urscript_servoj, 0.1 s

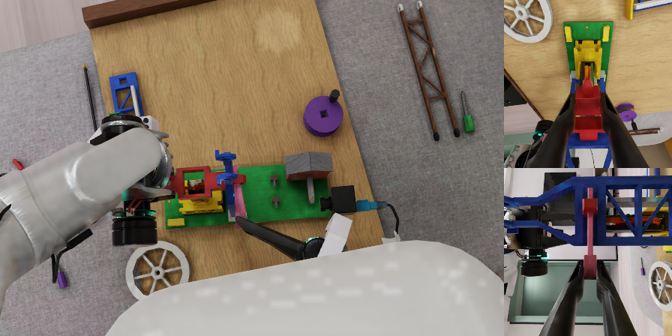R joints -6 -24 45 -15 103 3 5, 224 14 154, 59 80 -2, -1 -2 -100, 9. L joints -109 31 -125 2 100 33 -38, 287 90 160, -3 -20 -98, 99 -12 0, 20. Camera 163 17 781, 19 -4 -98, -20 -98 0
servoj([-0.1060, -0.4115, 0.7889, -0.2705, 1.8056, 0.0528, 0.0796]) # right
rq_move(191) # right
servoj([-1.9046, 0.5390, -2.1761, 0.0339, 1.7521, 0.5732, -0.6628]) # left
rq_move(121) # left

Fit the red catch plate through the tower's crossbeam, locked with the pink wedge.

servoj([-0.1153, -0.4076, 0.7846, -0.2629, 1.8111, 0.0532, 0.0818]) # right
rq_move(255) # right
rq_move(255) # left
